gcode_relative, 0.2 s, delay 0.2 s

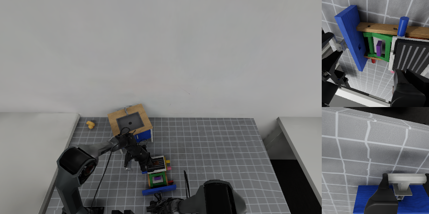R 66 -31 40, 27 4 -96, -16 99 0, 55. L 240 24 102, -16 -53 -84, 97 7 -23, 8. Camera -78 -27 965, 63 1 -78, 1 -100 0

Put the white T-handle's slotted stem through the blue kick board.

T1 G91 G1 X6.8 Y1.7 Z0.0 A0.2 B-0.1 C-0.1 S15.1
T2 G91 G1 X0.0 Y0.0 Z0.0 A0.0 B0.0 C0.0 S0.0
